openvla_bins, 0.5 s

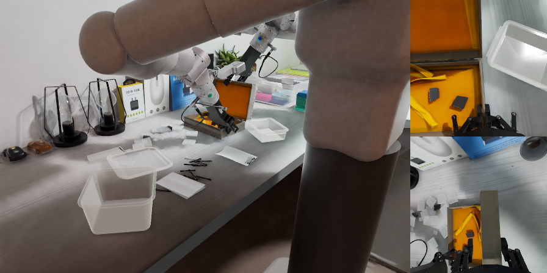R 94 -186 1007, -53 74 42, 67 7 74, 45. L 68 -23 915, 40 60 69, 70 29 -65, 4. Camera 361, 0 -92 -39

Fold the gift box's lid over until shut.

116 132 117 140 131 121 168 128 128 128 128 128 128 0
